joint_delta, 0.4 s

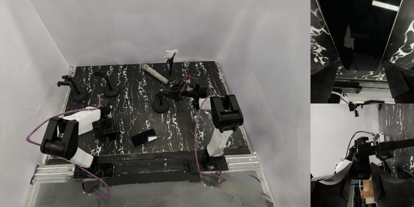R joints 4 105 47 49 -64 91, 371 -110 179, 37 93 -9, -17 -3 -99, 36. L joints -15 88 44 -46 1 -26, 185 237 13, -1 -1 -100, 19 -98 1, 89. Camera -173 -9 928, 53 -3 -85, -5 -100 0

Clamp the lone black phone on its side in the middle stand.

R500500500500500500464 L499515496518490498449
